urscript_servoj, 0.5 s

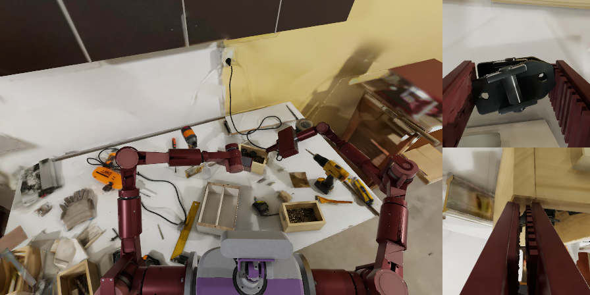R joints 6 62 -13 -53 146 65 107, 662 -174 104, 7 74 -67, -100 10 1, 3. L joints -40 87 23 -92 -112 63 -66, 519 13 132, 33 -10 -94, -27 -96 1, 39. Camera -104 72 1037, 64 1 -77, 2 -100 0
servoj([0.0980, 1.0847, -0.2236, -0.9179, 2.5473, 1.1400, 1.8678]) # right
rq_move(248) # right
servoj([-0.6951, 1.5243, 0.4041, -1.6011, -1.9542, 1.0976, -1.1492]) # left
rq_move(146) # left

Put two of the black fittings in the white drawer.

servoj([-0.8721, 1.3097, 0.4650, -2.0063, -2.0935, 1.0756, -1.3081]) # left
rq_move(255) # left
